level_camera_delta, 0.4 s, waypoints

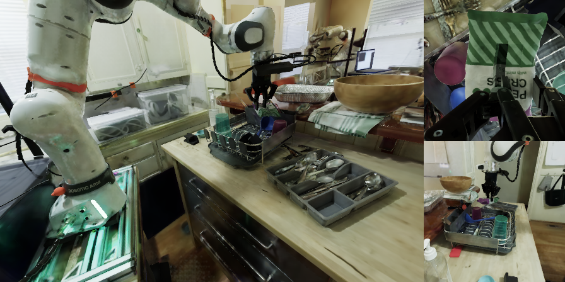R 192 209 737, 1 100 4, -99 1 -14, 26. Camera 443, -5 43 90, 99 11 0

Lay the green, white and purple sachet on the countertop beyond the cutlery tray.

R510500440501517500474
